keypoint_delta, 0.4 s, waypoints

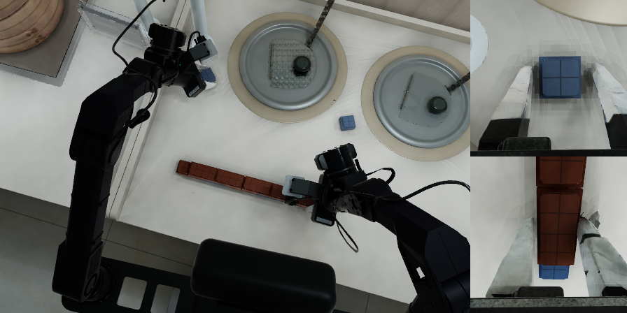R 174 931 110, -27 96 7, 26 0 97, 32. L -70 953 425, 58 76 29, 44 0 -90, 48. Camera 967, 0 97 22, 100 0 0

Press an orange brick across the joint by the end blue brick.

R500501500496501478509502521 L499500500488500527514500474
